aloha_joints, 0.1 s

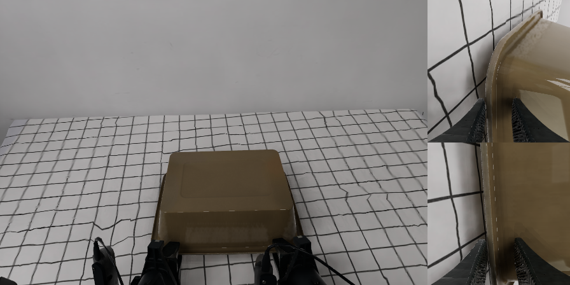R joints 82 110 -14 65 -62 -81, 207 -97 45, 83 22 -50, 52 0 86, 22. L joints -83 109 -16 -71 -60 -97, 207 100 44, 84 -18 -51, 52 0 86, 22. Camera 13 11 546, 69 2 -73, -1 -100 -3
[-1.443, 1.910, -0.281, -1.240, -1.052, -1.693, 0.22, 1.427, 1.918, -0.246, 1.134, -1.086, -1.421, 0.22]

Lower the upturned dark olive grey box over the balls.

[-1.443, 1.910, -0.281, -1.237, -1.052, -1.693, 0.24, 1.435, 1.918, -0.247, 1.147, -1.086, -1.418, 0.24]
